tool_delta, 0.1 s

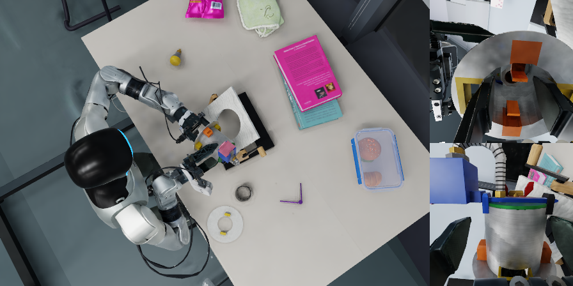R 4 1013 218, 83 -1 55, 10 99 -13, 83. L -10 1029 259, 74 -6 -67, 67 16 72, 40. Camera 1229, 0 97 24, 100 0 0

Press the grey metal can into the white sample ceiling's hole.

R500502489499501500501 L500500500500500500520
